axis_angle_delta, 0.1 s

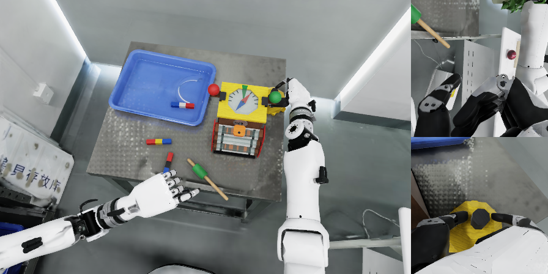R 741 -161 65, 43 62 -66, 89 -43 18, 32, tips -5 109 213, -5 159 205, -15 117 145, -33 120 143, -51 125 142. L 349 16 162, 11 -84 -53, 5 -53 84, 44, tips 86 93 178, 88 166 183, 74 120 126, 90 120 117, 107 125 111. Camera 220 -48 799, 40 9 -91, 21 -98 0

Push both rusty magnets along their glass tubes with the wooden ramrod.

right position: 0.1 -0.6 3.2; rotation: -0.75 -0.66 -0.06 0.2; gripper: 4.3; thumb: 0.0 -0.1 0.0; index: 0.0 0.0 0.0
left position: 0.0 0.0 0.0; gripper: 4.7; thumb: 0.0 0.0 0.0; index: 0.0 0.0 0.0
